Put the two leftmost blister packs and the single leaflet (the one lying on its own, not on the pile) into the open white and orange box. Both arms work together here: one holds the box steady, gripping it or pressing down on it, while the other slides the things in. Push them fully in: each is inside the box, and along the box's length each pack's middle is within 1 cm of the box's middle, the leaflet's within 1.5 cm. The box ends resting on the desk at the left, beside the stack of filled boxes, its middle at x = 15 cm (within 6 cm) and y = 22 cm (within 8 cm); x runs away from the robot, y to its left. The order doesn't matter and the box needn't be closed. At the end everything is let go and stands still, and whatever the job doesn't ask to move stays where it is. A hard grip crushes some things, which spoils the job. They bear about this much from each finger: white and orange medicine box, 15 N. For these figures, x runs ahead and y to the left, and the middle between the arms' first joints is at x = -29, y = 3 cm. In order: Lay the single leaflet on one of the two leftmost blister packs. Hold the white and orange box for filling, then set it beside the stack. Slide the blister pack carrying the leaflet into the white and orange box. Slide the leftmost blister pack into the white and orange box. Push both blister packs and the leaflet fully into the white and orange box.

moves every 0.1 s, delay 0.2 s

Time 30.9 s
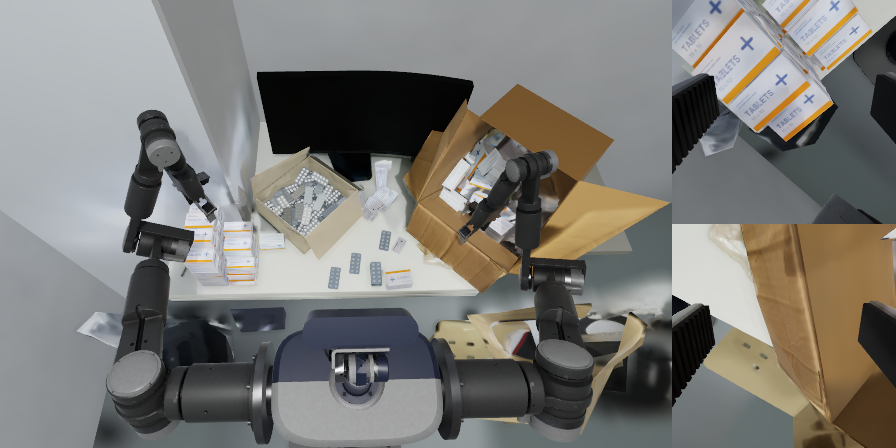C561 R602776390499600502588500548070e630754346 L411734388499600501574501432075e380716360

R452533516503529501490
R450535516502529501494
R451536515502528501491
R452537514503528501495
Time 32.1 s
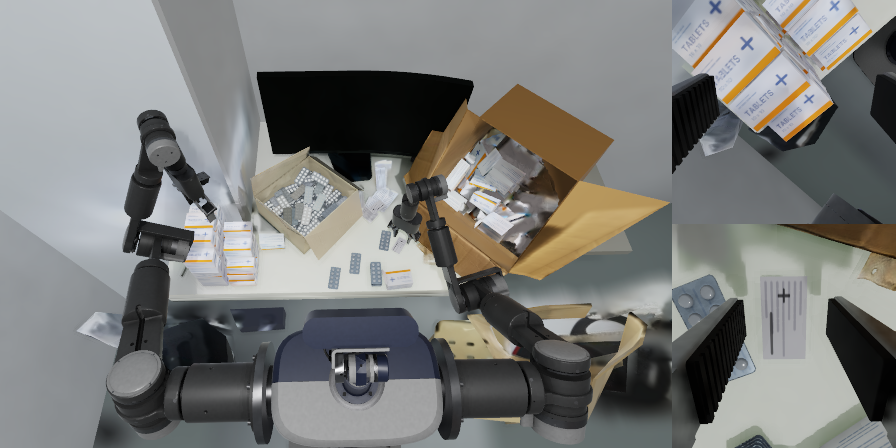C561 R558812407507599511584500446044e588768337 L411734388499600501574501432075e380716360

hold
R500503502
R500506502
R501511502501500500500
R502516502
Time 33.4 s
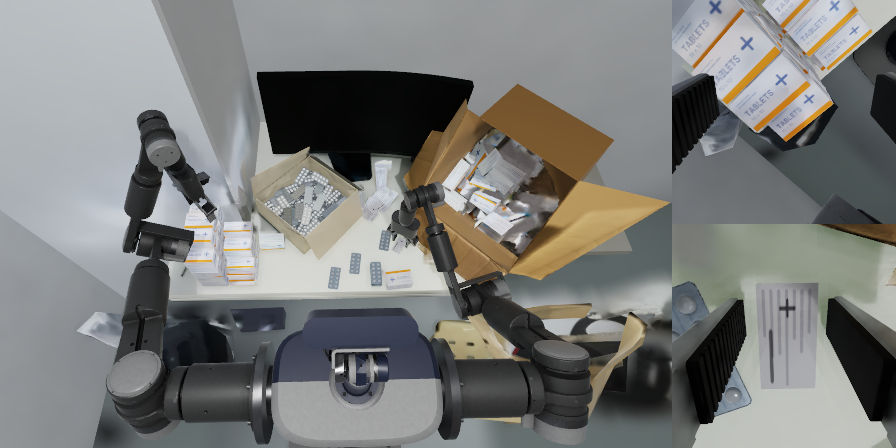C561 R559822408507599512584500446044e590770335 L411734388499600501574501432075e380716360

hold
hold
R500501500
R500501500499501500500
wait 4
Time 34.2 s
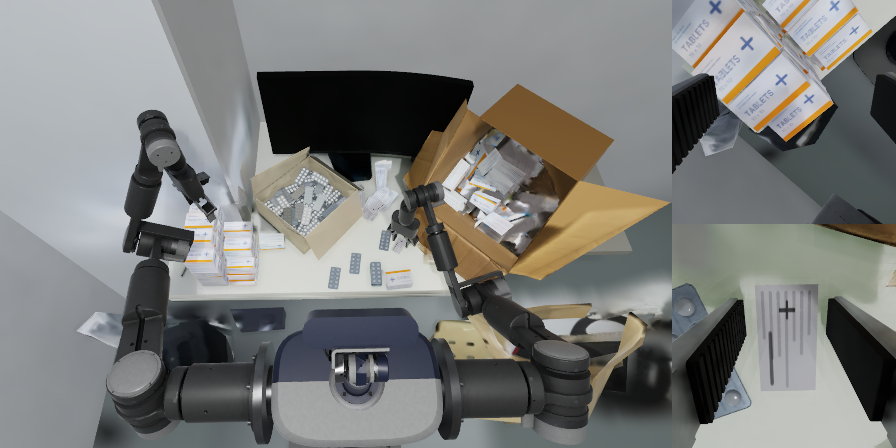C561 R559822408507599511584500445044e590770335 L411734388499600501574501432075e380716360

R500501500500500500495
R500501500500500500495
R500500500500500500495
R500500500500500500495
R500500500500500500495
R500500500500500500495
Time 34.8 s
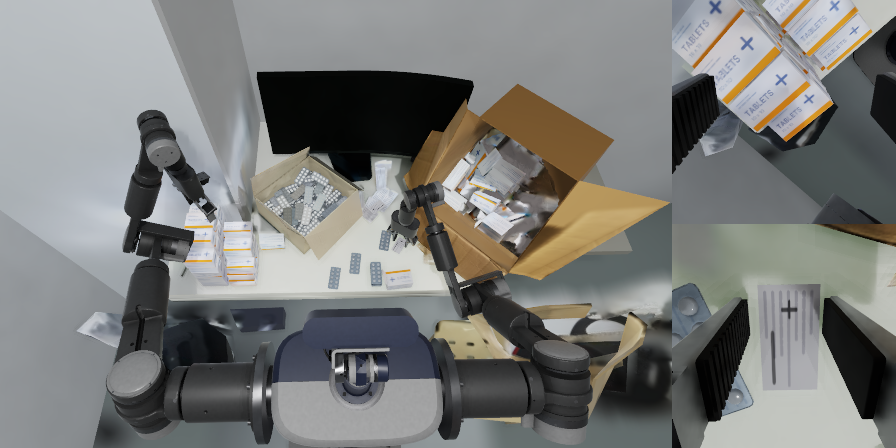C561 R559822408507599512584500446039e590770335 L411734388499600501574501432075e380716360

R500500500500500500495
R500501500499500500495
R500501500499500500495
R500500500500500500495
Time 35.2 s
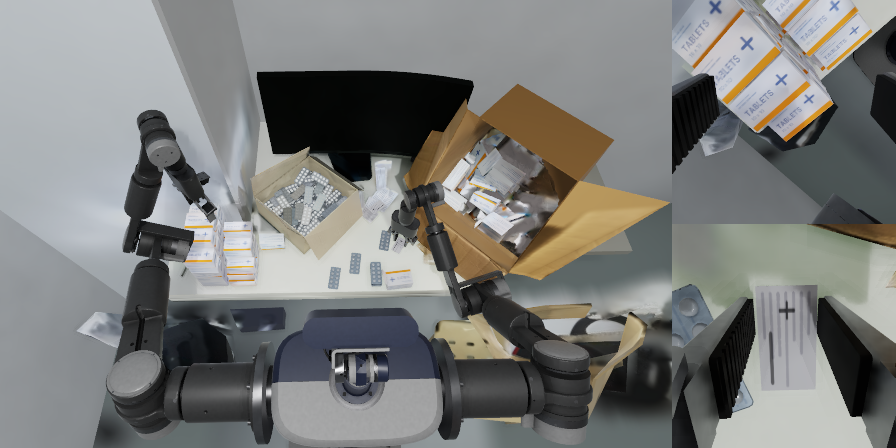C561 R559821409507599512584500445033e590770335 L411734388499600501574501432075e380716360

R500501499500500500495
R500501500500500500495
R500500500500501500508
hold
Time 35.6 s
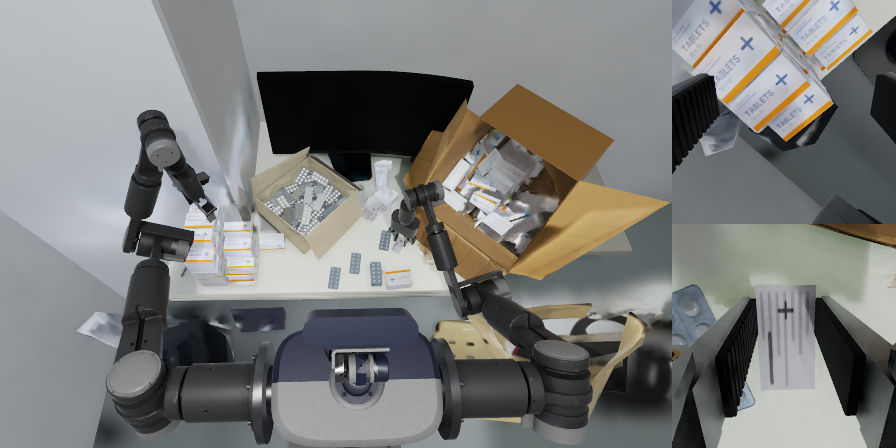C561 R559821409507599512584500446031e590770335 L411734388499600501574501432075e380716360

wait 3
R500498500
R500494500
R495485498500498500500
R489478496500496500500
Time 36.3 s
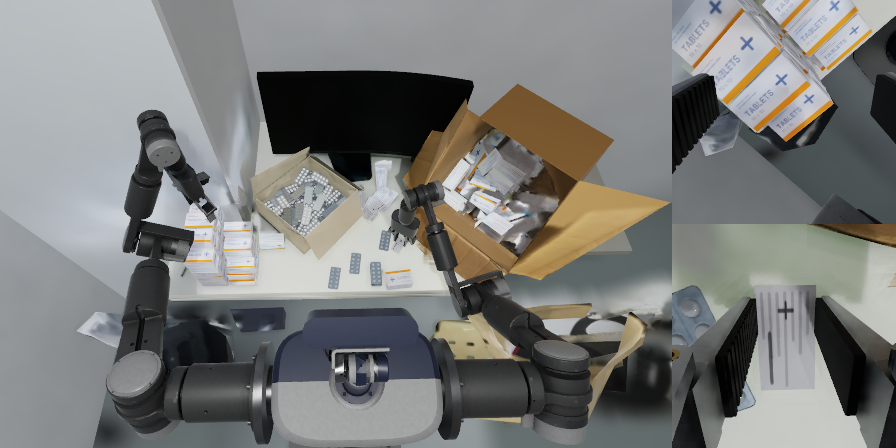C561 R559821408507599511583500445031e589770336 L411734388499600501574501432075e380716360

R474475492500492500500
R462474488500488500500
R452481485501485500500
R446489482501484500500e483491502
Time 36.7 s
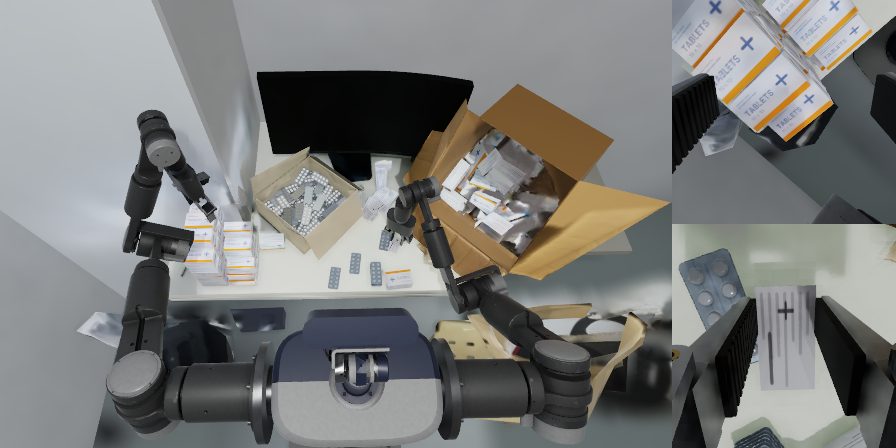C561 R552813405507599511588499452031e586767337 L411734388499600501574501432075e380716360

R446501480500484501500e484493500
R450508482500484500500
R459516484500487500500
R466522487500490500500
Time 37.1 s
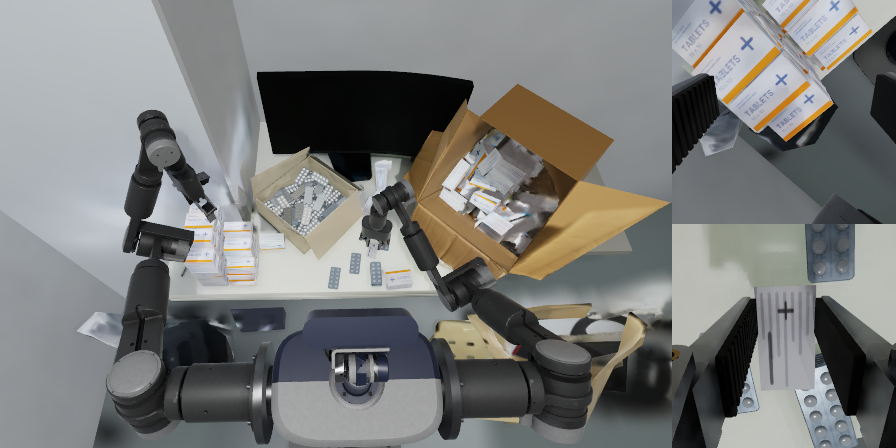C561 R530810398504599513597500474031e579764338 L411734388499600501574501432075e380716360

R481521491499494499500e500500499
R492515495e507499503
R500508500
R501505500
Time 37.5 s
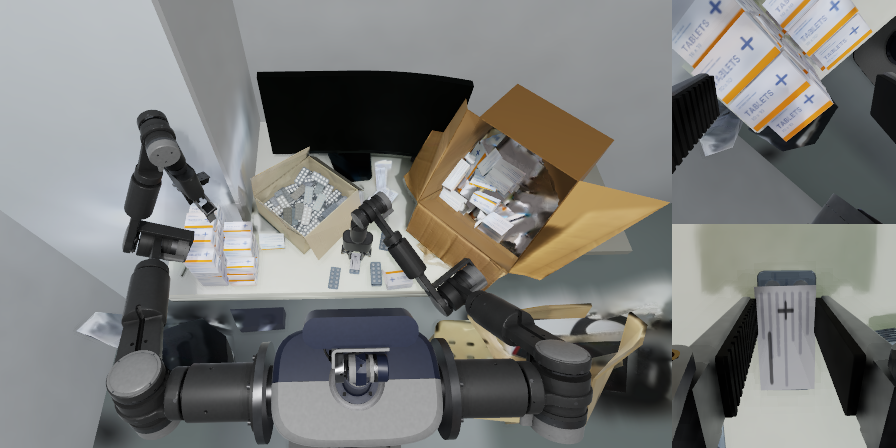C561 R518818392502599513599500487031e575764335 L411734388499600501574501432075e380716360

R500503500
Re505499503
Re505499503
R502499502
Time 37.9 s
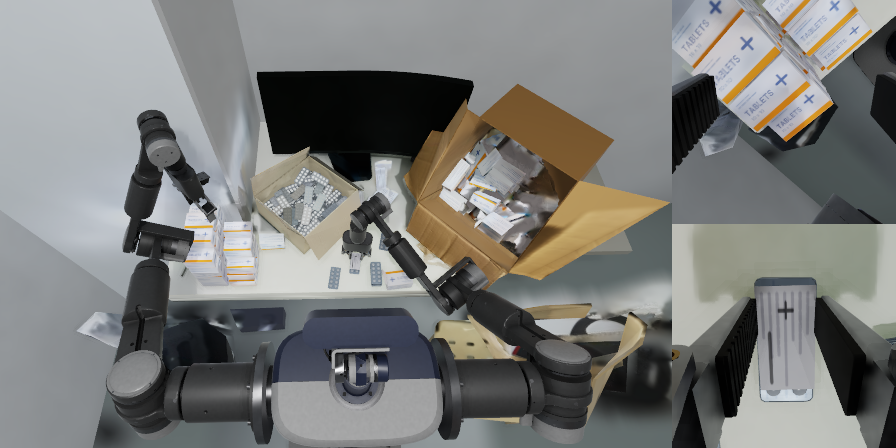C561 R518820392502599513599500487031e576764336 L411734388499600501574501432075e380716360

hold
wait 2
R500500500500500501514 L508504498500499500500
R500500500500500501512 L517508497499498499500
R501495500500500500508 L533517494499497499494e505506501
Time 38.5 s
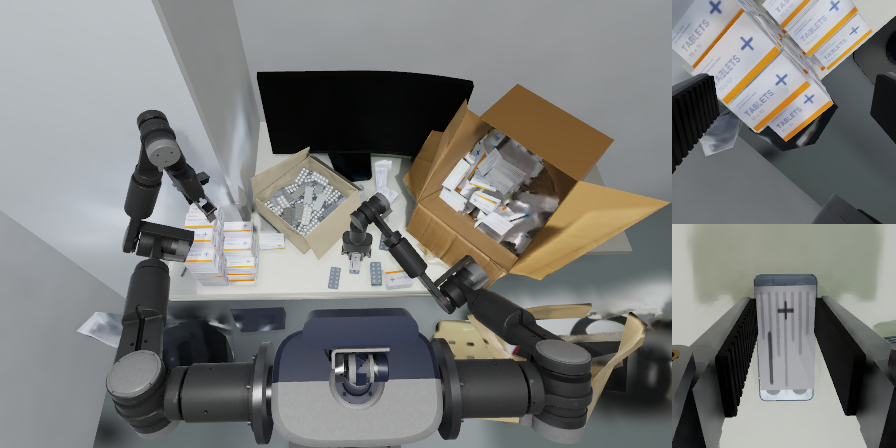C561 R518820393502599513599500487033e577764337 L411734388499600501574501433075e380717360

R500490500 L546524490500496500494e509509502
R503483499502491501500e516494511 L547527488500496501491
R507478497502484501500e525494514 L553528488500496500500
R517478498504476499500 L555529488500496500494
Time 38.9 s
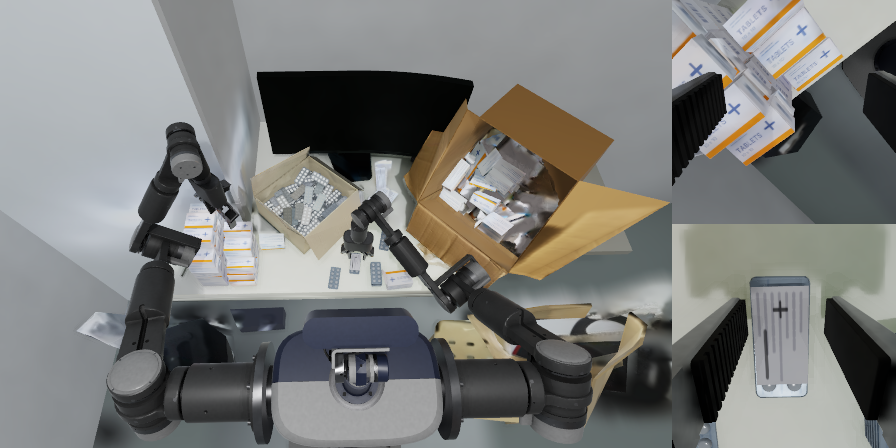C561 R518817392501599513599500490042e578763338 L426741385500600501579500438068e385720361

R518478497505469500500 L555529488500496500500e531515502
R520479496505468501506 L556528487499496500493e532514501
R520479495504468501506 L554528487499496500495
R523482494505468502508 L555528487500496500493
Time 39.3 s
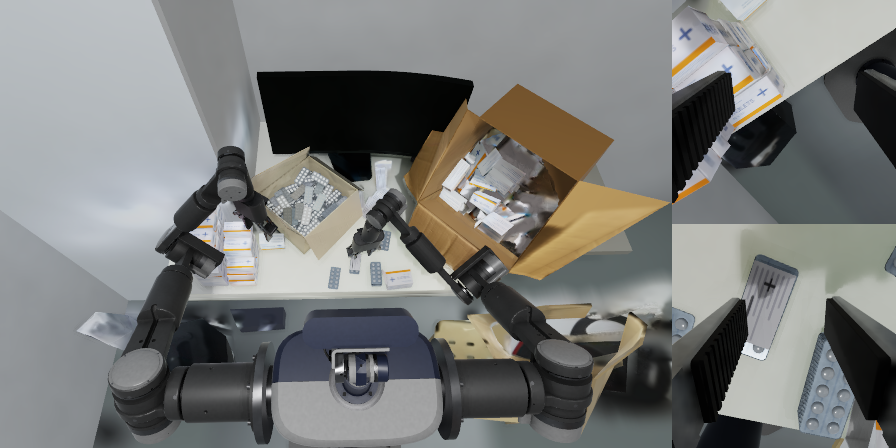C561 R523807390493598517595501531043e591762342 L449753381500600501584500445061e399728362

R525484494505468503505 L555528486500496500500
R530490491504469504507 L555529486500496500493
R534494490505469505505 L555529487500495500495
R536496489504469506507 L550532492502494499495
